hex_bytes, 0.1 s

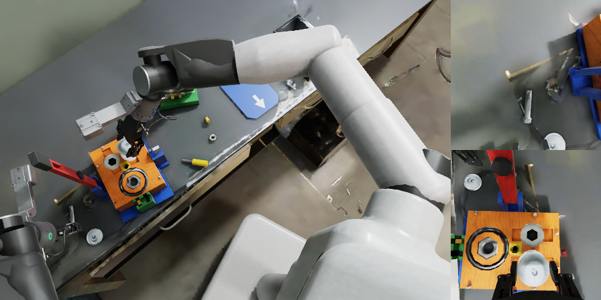R -254 851 299, -43 87 -25, -51 -1 86, 46. L -393 904 86, -5 99 13, 94 0 35, 33. Camera 965, 0 95 32, 100 0 0

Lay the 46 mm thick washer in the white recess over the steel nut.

7CD7F985E800800800FFF800800800800800800858
